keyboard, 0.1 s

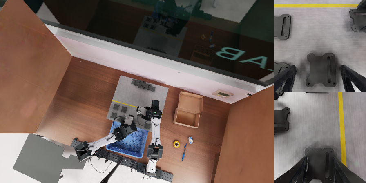R 25 1327 186, -52 84 15, 29 1 96, 42. L -78 1334 125, 19 80 57, 96 -1 -29, 70. Camera 1475, -1 96 27, 100 1 0

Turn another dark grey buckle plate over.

R> x42
